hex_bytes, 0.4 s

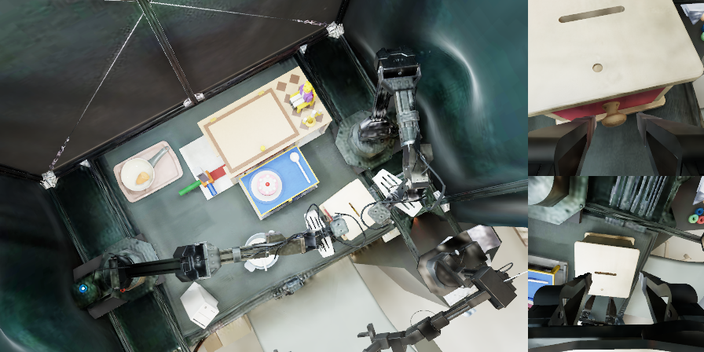R 370 1222 103, -9 99 -10, 69 -1 -72, 62. L 231 1381 21, 58 77 25, 39 0 -92, 36. Camera 1459, 0 99 14, 100 0 0

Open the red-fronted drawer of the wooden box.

8008008008008008000027FB80B81A8077FA7F96E3
